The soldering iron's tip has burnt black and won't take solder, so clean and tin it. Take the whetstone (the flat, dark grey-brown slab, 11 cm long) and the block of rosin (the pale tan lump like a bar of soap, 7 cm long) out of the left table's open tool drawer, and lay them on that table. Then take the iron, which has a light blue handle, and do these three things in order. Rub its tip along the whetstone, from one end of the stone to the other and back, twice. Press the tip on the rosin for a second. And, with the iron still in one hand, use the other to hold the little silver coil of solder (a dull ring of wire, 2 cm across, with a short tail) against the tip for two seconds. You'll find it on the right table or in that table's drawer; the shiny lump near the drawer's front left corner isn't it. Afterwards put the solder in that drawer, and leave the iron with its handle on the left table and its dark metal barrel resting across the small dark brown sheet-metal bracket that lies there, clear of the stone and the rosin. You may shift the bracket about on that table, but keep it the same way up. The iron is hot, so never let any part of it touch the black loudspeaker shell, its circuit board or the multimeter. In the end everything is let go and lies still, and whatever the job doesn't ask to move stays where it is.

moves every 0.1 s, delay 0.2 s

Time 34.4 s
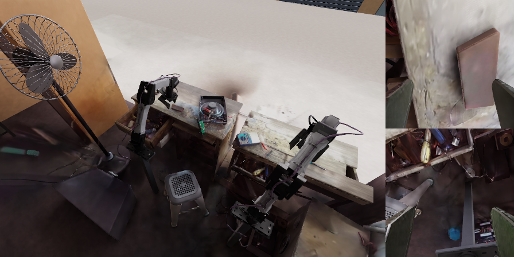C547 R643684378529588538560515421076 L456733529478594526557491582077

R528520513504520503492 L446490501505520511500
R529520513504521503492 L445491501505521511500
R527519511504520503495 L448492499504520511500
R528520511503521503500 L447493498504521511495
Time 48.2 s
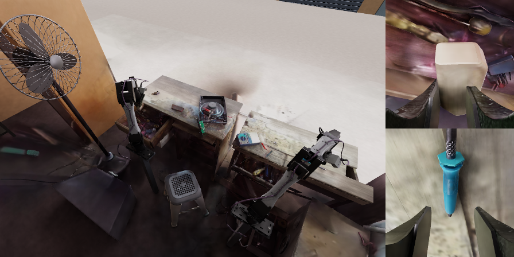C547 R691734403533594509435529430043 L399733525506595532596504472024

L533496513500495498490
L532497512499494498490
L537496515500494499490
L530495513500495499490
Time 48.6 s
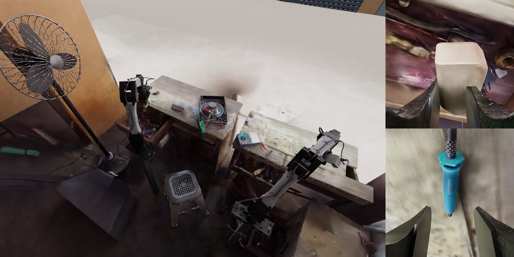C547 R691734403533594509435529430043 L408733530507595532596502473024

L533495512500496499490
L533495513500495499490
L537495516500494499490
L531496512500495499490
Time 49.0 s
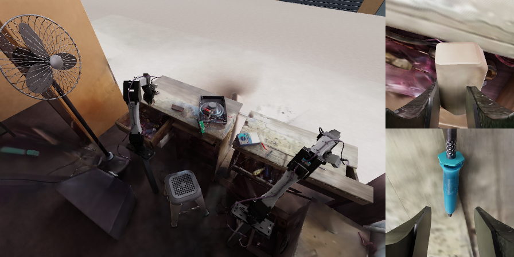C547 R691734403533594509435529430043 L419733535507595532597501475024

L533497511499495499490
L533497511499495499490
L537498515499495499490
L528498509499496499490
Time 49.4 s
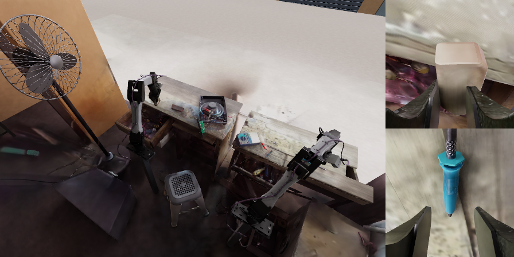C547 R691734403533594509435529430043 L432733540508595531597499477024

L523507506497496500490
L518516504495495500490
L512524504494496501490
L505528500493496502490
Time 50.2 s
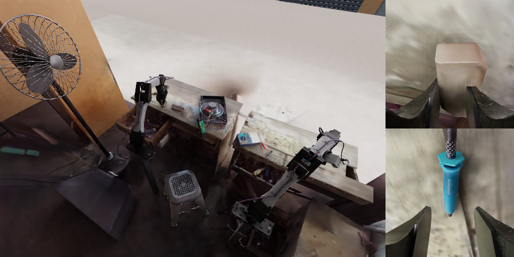C547 R691734403533594509435529430043 L441743544507597524598498479024

L502506499499499501539
L502506498499499501539
L502505499499499501533
L503502499
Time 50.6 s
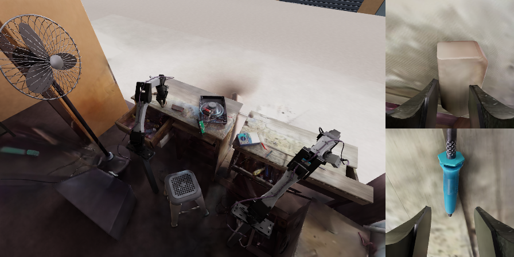C547 R691734403533594509435529430043 L441744544507597523598498480060

L503501499
L502501499
L502502499
L502496499501499500500
L502490499502499500500
L502475500506499499500
L502461500509499499500
L502458500509499499500
R502504501 L507447499512500498500
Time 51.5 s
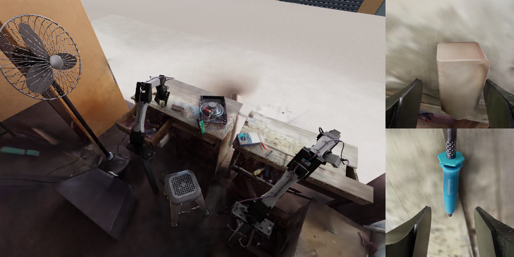C547 R691734403533594509435529430043 L440744543507597522598498480061

R503507502 L512443496514501497500
R503509502 L513448493513502497500
R506516503499500501500 L521451491514504497500
R508522504 L526456491515505496500
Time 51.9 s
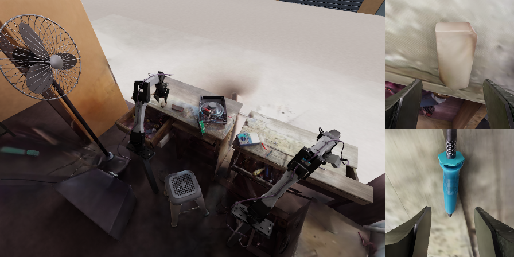C547 R691734403533594509435529430043 L442732541509595529597498478061

R509526506 L528462490514506496500
R509531505 L525466494514504496500
R507535504498500503500 L521467499513503496500
R507533504498500503500 L517470500512502496500
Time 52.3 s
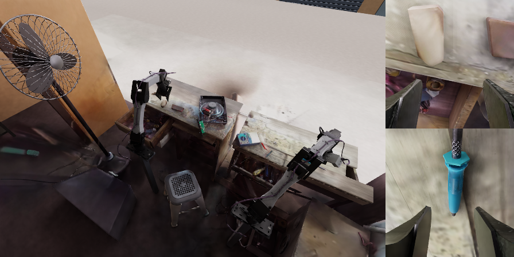C547 R692734404533594509435530430043 L450724536513593536596498471061

R507528504 L514472500512502496500
R507525504 L513473499511501496500
R506525503 L512474500511501496500
R506525503 L511474502511501496500
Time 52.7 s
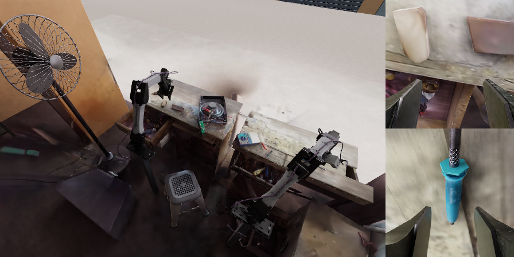C547 R693738404532594509435529430043 L454720534516591539594498467061

R506527503 L511476502510501496500
R506529503498500503500 L511475502510501496500
R506531503498500503500 L511475501510501496500
R506529502498500503500 L509477501509500497500
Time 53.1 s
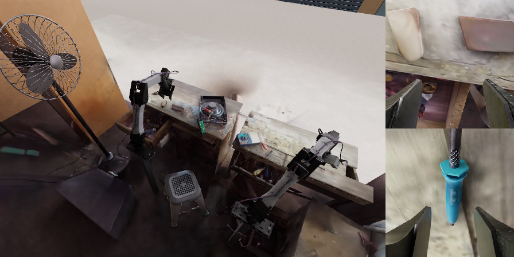C547 R693738405532594509435529430043 L455719533517589541594498466061

R502526500498500503500 L507478503509500497500
R502523500498500502500 L505480504508499497500
R502522500 L504481505508499497500
R502522500498500502500 L504481504508499497500
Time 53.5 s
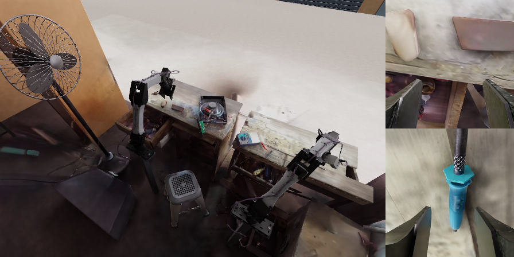C547 R694740405532594509435529430043 L457718532518589542593498464061

R502523500498500503500 L504481504508499497500
R502523500498500503500 L503481504508499497500
R502522500 L504481504508499497500
R502523500498500503500 L503480504508499497500
R502524499498500503500 L504480504508499497500
R502524500498500503500 L504480504508499497500
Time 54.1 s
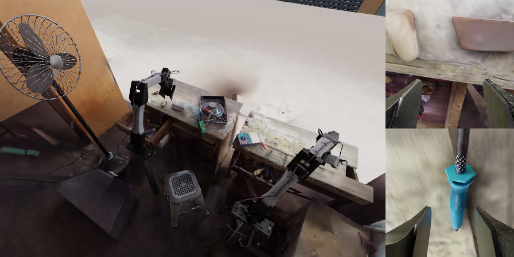C547 R694739405533594509435529430043 L457718532518589542593498464061

R502524500498500503500 L503480504508499497500
R502524499498500503500 L504480504508499497500
R502524499498500503500 L504480504508499497500
R500500500500500500500 L500500500500500500500
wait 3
R500510499499500501500
R500518499498500502500
R500526499497500504500
R501532499497500504500
R501539499496500505500
R500545498496500506500
R501541498496500505500
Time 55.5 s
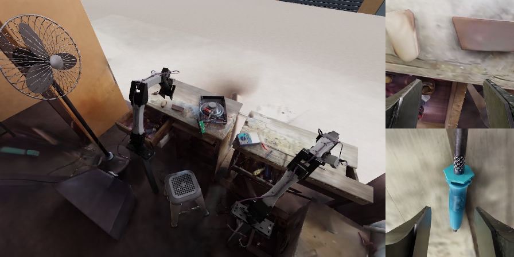C547 R694742405531595508435527429043 L457718532518589542593498464062

R501534498497500504500
R502528499498500503500
R502525499498500502500
R502525499498500502500
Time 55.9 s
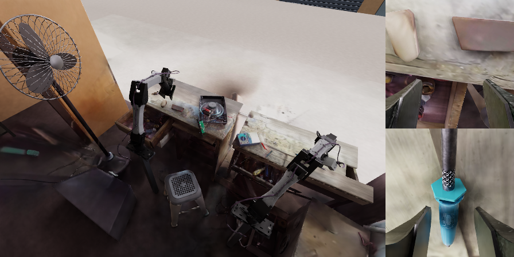C547 R694746405529596506434524429043 L457718532518589542593498464062

R503515500499500501500
R504505501500500500500
R504505501
R504506500
R504507500
R503507500
R503507500
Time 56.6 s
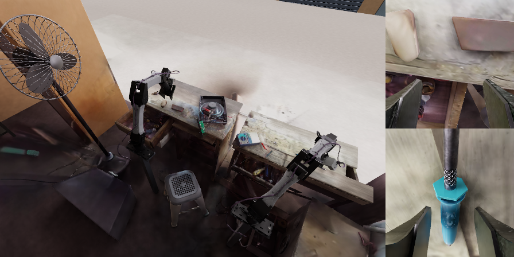C547 R694746405529595506434525429042 L457718532518589542593498464062

R503507500
R503507500
R503507500
R504507500
R503507500
R503507500
R503508500
R503508500
R502517499499500502500
R500524498498500503500
R500526498498500503500
R499529497497500504495
R499533496497500504495
R499533496497500504495
R499533496497500504500
R498532496497500504500
R498532496497500505500
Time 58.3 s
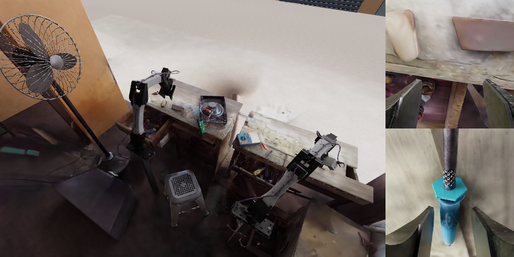C547 R694746405529595506434525429036 L457718532518589542593498464062

R499529497497500504500
R500524498498500503500
R503514500499500501500
R505504501501500499500
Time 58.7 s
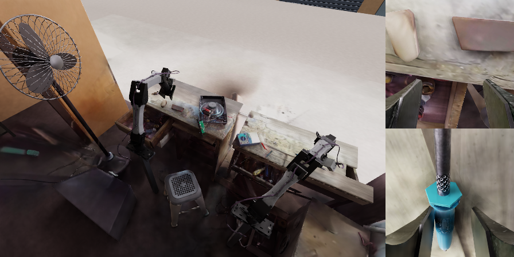C547 R693748405528596505434523429036 L457718532518589542593498464062

R505505501501500499464
R505505501500500499464
R503506500500500500481
R503506500500500500483
R504506501500500500483
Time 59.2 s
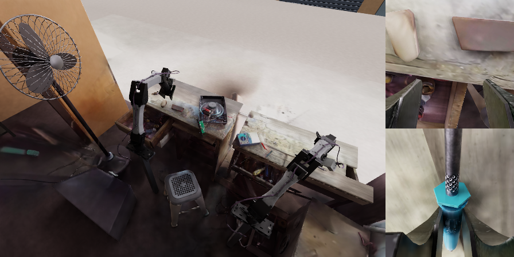C547 R693748405528596505434523429018 L457718532518589542593498464062

R504506500500500500483
R504506501
R504506501
R504506501
R504506501
R504506501
R504506501
R504506501
R504506501
R504505501
R503505500
R501505499
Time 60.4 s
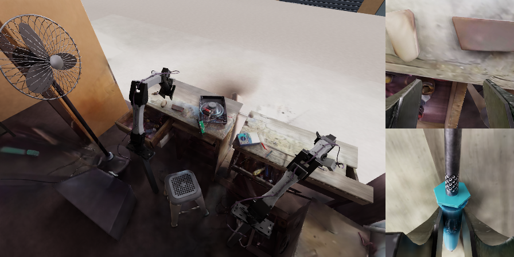C547 R694748405528596506434524429018 L457718532518589542593498464062

R501505499
R500505499
R501505499
R500505499
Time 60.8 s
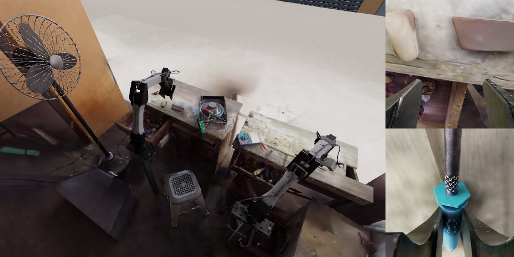C547 R694748405528596506434524429018 L457718532518589542593498464062

R500505499
R500506499
R500505499
R500505499
R498500497
R496495496
R491481492
R486468489
R486463488
R485450487
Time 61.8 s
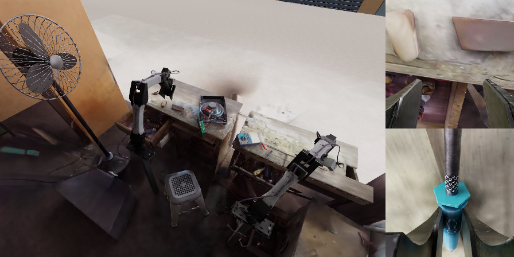C547 R693748404528596505434523429018 L457718532518589542593498464062

R485438487
R482432486
R484441487
R479446487 L503499497500500499500
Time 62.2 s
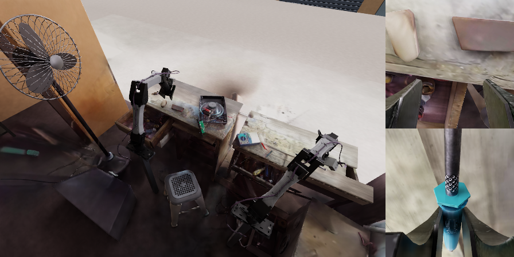C547 R690736401528596505433523429018 L457718532518589542593498464062

R475448487501499500490 L505498494499500498500
R471447486501498500490 L507498491499501497500
R463446490503495500490 L515495482497502494500
R456448494505493500490 L522493473495502491500
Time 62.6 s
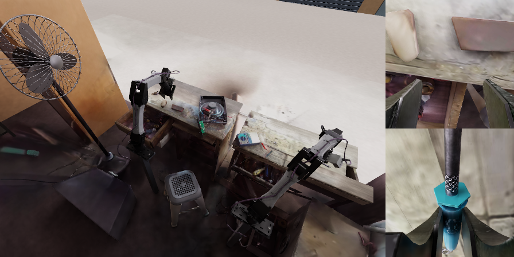C547 R687727398528596505433523429018 L457718532518589542594498465062

R456455497506491500490 L525492470494503490500
R451463506509488500490 L530492464493503488500
R449470514511485500490 L531493460491503487500
R447474518512484499490 L533494456489503486500
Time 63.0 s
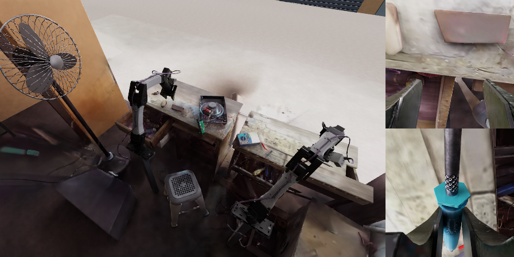C547 R677717394527596507435523427018 L463714526524588541593492463062

R462475520513487497490 L526496466491503488500
R463474521514486496490 L526496465490503488496
R461474521515486496490 L527496462490503487500
R453475521516484497490 L532494457489504486500
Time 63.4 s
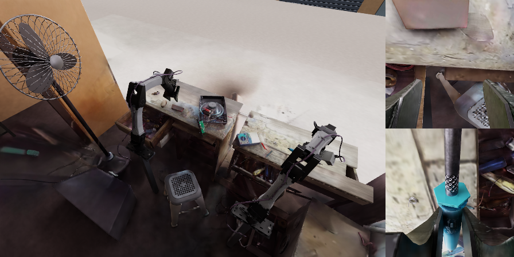C547 R662715396522596515443525422018 L471711515535587535590479462060

R460475520515486497490 L527493464491503487500
R461474521515486497490 L528491467492503487500
R459475520516485497490 L529492466491503486500
R451477520516484498490 L534491462491504485500
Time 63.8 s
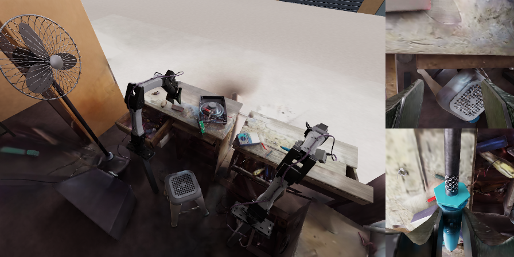C547 R652713399520595523450531419018 L477709506543585530587470461058

R458477518515486498490 L530492469492504487500
R459475519516486497490 L529490469492503486500
R458476519516485497490 L530490468492503485500
R450478519516483498490 L533490462491503484500
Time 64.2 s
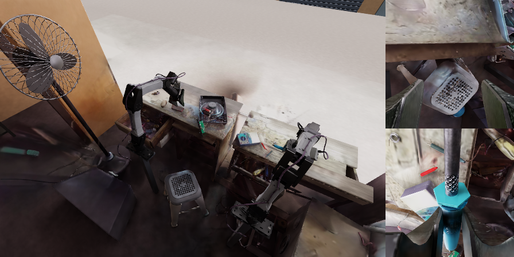C547 R641711402516593532459536416018 L485706497552582524582459461058

R458477518515485498490 L529490469493503486500
R458477517516486498490 L530488470493503486495
R457477517516486498490 L530488470492503486495
R449478517517484499490 L534487464491504485500
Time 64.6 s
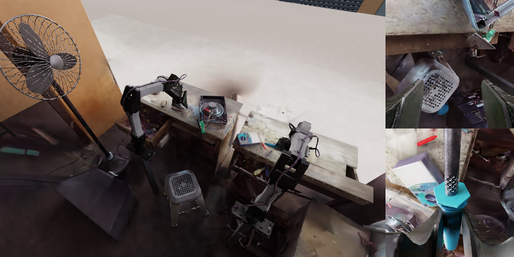C547 R628710405512590541469543415018 L493704487562577518576447462055

R457477517516486499490 L528489470492504487500
R458477516517486499490 L528488470493504486500
R456476517517486500490 L529487469492503485500
R449476517518485500490 L533486463492504484500
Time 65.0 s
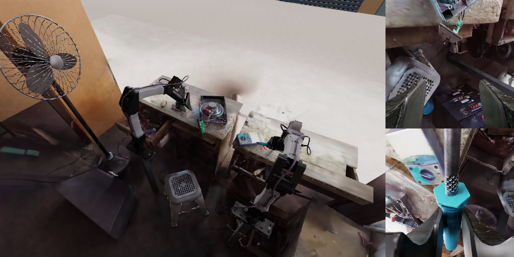C547 R617708408507588548478548415018 L500702479568572513571439464054

R457476515516487500490 L528486469493504486500
R457476515517487501490 L528485471493504486500
R456475516517487501490 L529484470492503485500
R448476516518486502490 L533484464492504484500
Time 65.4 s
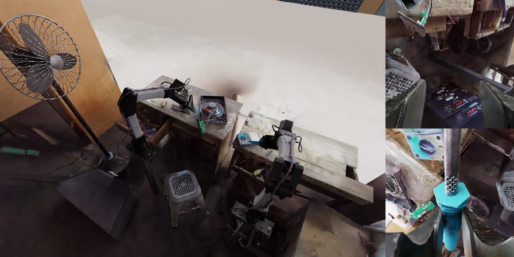C547 R605707411500584555489554417018 L508699469577564507562429466054

R456476514517488502490 L527485470493504486500
R457474513518488503490 L528483472493504486495
R455473514518488503490 L529482471493503485495
R447473515519486503490 L531482465492504484500
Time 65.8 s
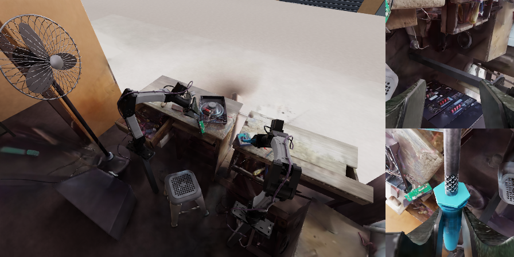C547 R593706414493580560498560420018 L516696460583556502554422469051

R455473513517488503490 L525485470494504486500
R457473513517488503490 L526483473494503486500
R456472513518488503490 L528481473494503485500
R448472513519486504490 L531481467493503484500
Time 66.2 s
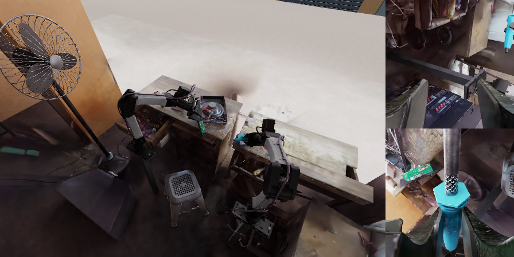C547 R582705417487576564505565424018 L522694451587548497546416472050

R456473510517488504490 L526486474495503487500
R456476510516488504490 L526494476494502489500
R457480509514488504490 L526500478494502491500
R454485508513487504490 L527507477494502494500
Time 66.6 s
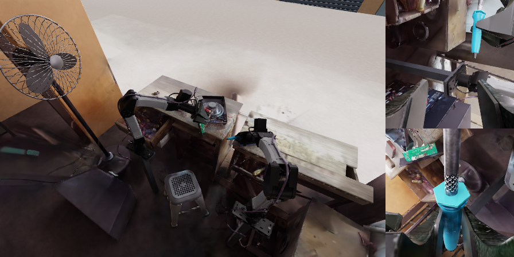C547 R569703420478570568514571431018 L530688440593535490531408475050

R463487507511490504490 L522510481495502496500
R470495505507492505490 L517512488497501498500
R475500504504493504490 L513514492498501499500
R476503503503493504490 L512517492
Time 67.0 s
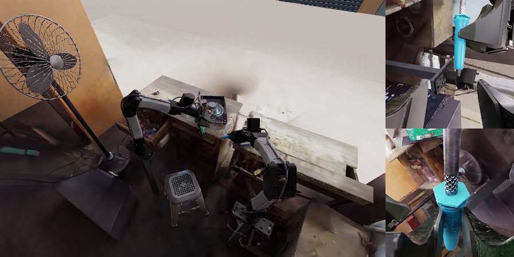C547 R560703421473568568519573435018 L535689433594531485528406478050

R477502502503493504490 L511519492499501502500
R479498502504494504490 L509518493499501502500
R480495502505494504490 L508517495
R480495502505494504490 L508516496499501502500
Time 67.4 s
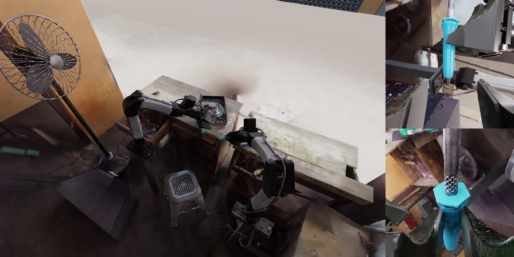C547 R557707421471570565521571433018 L537691431593533483529407479050

R481496502505494505490 L508516495
R481496502505494505490 L508517495499502502500
R482495502505495505490 L508514496
R483493501505495504490 L507511498
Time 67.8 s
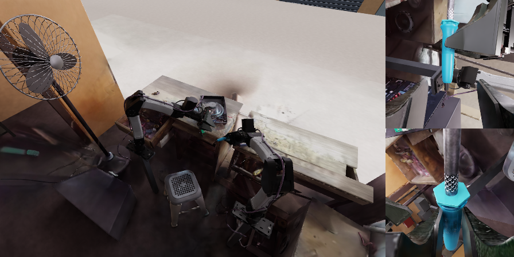C547 R555708421469571564522570432018 L538694429592534482531407479050

R485492501505495504490 L506508499
R486491501505496504490 L506506499
R487491501505496504490 L506506499
R487491501505496504490 L506506498
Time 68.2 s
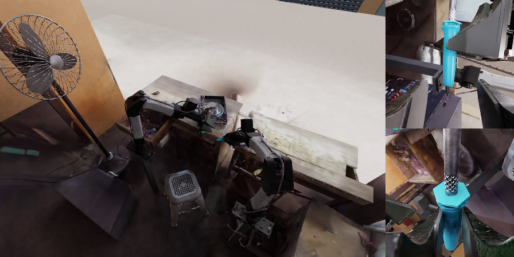C547 R555709421469571563522570432018 L538695429592535482531407479050

R487491501506496504490 L506506499
R487490501506496504490 L506506499
R487491501505496504490 L506506499
R487491501505496504490 L506506499
R487491501506496504490 L506506499
R487491501506496504490 L505505499
R487491501506496504490 L503501498
R487491501505496504490 L502498499
R487491501505496504490 L501497499
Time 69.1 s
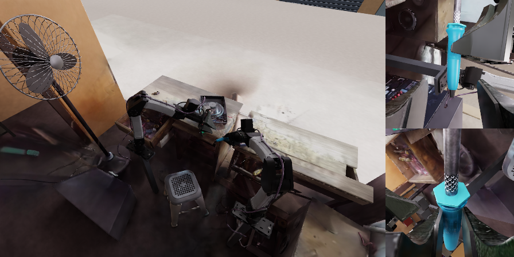C547 R555709421469571563522570432018 L539697429592535482532407479050

R488491501505496504490
R490491501505497504490
R491491501505497504490
R491492501505497504490
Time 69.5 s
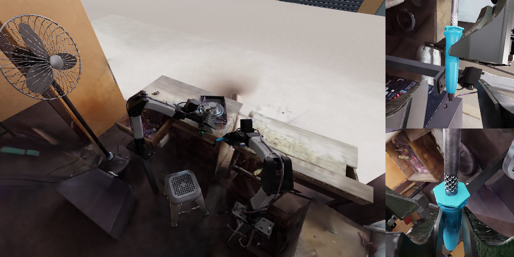C547 R554709421468570563522571433018 L539697429592535482531407479050

R491491501505497504490
R491491501505497504490
R492490501505497503490
R492490501504498503490
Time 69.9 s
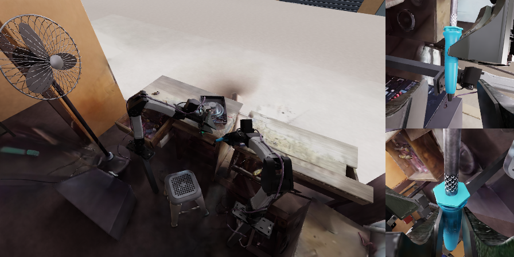C547 R553709421467570563522571433018 L539697429592535482531407479050

R492491501504498503490
R492491501504498503490
R492491501504497503490
R492491501504497503490
R496495500502499502490 L503501498
R500500500500500500490 L506503495
L513507488500501499500
L517509484
R499498500 L515506489
R499497500 L514504491501499498500
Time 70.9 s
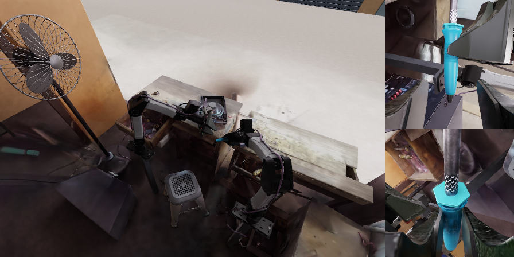C547 R553709421467571563522570433018 L542699425591535479531407479050

R499497500 L514501494501499497500
R499497500 L514502494501499497500
R499497500 L511502496
R499497500 L508501497
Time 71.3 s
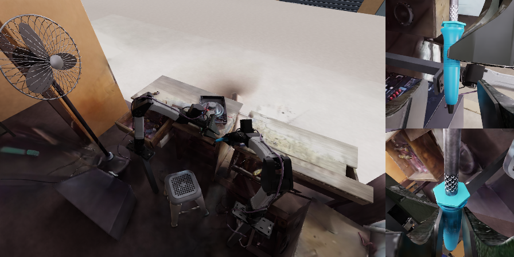C547 R553709421467571563522570433018 L545701420591534477529407478050

R499497500 L508499498
R499497500 L508500497
R500497500 L507501497
R500497500 L507503497
